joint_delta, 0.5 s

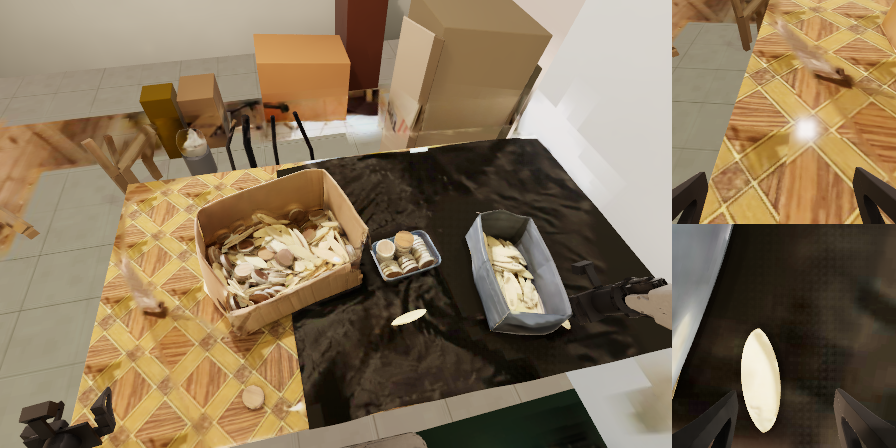R joints -31 -80 85 77 -81 -19 8, 372 -637 45, 28 5 -96, 12 -99 -1, 60. L joints -34 13 28 -98 17 9 20, 355 536 112, 88 9 -47, 9 -100 -1, 89. Torso joints -276. Base. Head -11 55. Camera 168 47 887, 56 -11 -82, -18 -98 1

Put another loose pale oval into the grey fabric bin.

R498508501491506490504502 B500500500
